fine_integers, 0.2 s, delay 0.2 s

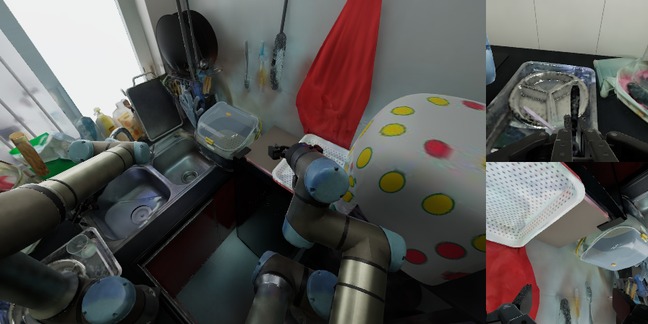R 376 -228 617, 85 1 -52, -1 100 1, 88. L 264 541 373, -67 49 -57, 58 81 1, 9. Camera -115 -70 1104, 66 -1 -75, -2 -100 0
37648,-22766,61715,-97,21230,141,8759,26375,54145,37334,-6655,-20937,-3668,919

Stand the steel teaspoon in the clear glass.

37649,-22766,61719,-97,21229,141,8760,20314,58057,36668,-5686,-19955,-3345,8
